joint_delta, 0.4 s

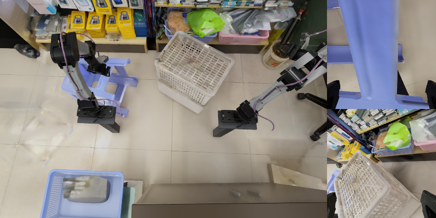R joints -53 110 87 -78 -67 -61, 325 -576 670, 70 61 -38, 31 -74 -60, 88. L joints 9 118 52 -27 5 25, 285 430 391, -3 -10 -99, -27 -96 11, 89. Camera -284 -1 1507, 29 2 -96, 4 -100 -1

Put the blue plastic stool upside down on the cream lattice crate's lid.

R500500500500500500501 L512522499528489475501
